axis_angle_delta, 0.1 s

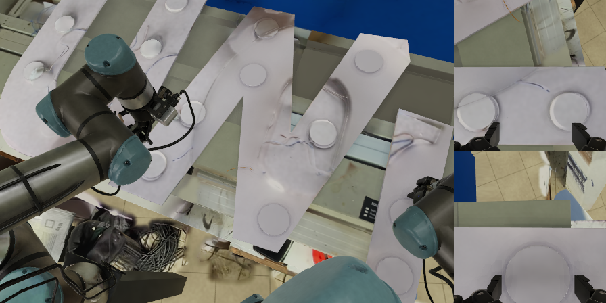R 455 -448 26, 0 0 -100, -100 6 0, 87. L 451 207 131, 0 0 -100, -96 27 0, 87. Camera 198 -141 870, 31 20 -93, 33 -94 -9

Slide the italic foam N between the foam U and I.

right position: -4.7 1.7 6.8; rotation: -0.62 -0.78 0.00 0.1; gripper: 8.8
left position: 0.0 0.0 0.0; gripper: 8.8
